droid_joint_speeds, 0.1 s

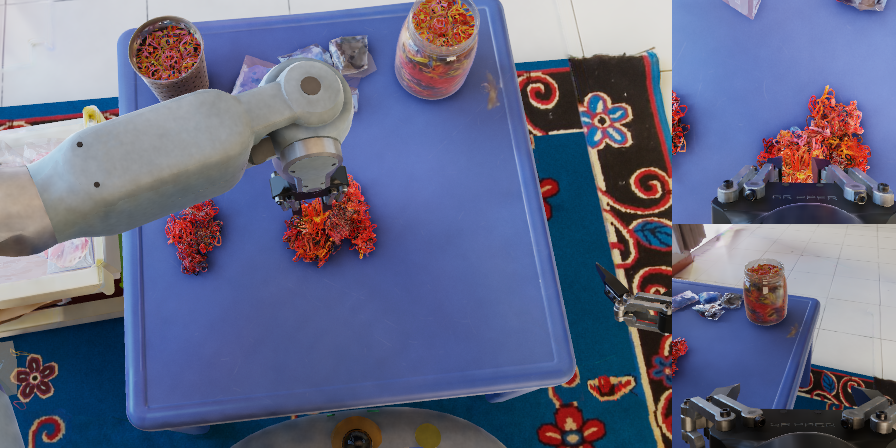R joints -110 77 72 135 18 -33 -39, 302 -334 191, 78 22 -58, 26 -97 -1, 104. L joints -13 -67 65 -89 -158 16 -78, 427 26 60, -1 1 -100, 8 -100 -1, 28. Camera 117 26 994, 29 -3 -96, -11 -99 0

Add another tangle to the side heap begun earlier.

[0.00, 0.00, 0.00, 0.00, 0.00, 0.00, 0.00, 0.00, -0.08, 0.52, 0.01, -0.78, 0.04, 0.00, -0.03, 0.79]
